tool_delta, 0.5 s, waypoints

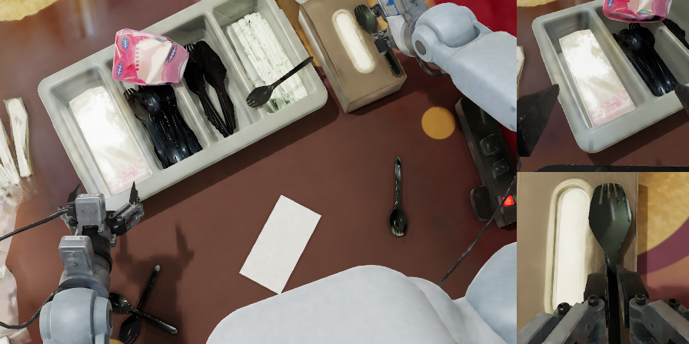R 238 1350 562, -20 91 36, 87 0 49, 9. L -264 1230 237, -2 61 80, 100 -2 4, 93. Camera 1449, 0 98 21, 100 0 0

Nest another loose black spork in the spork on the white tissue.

R441408443511502475491 L376498465422474578466
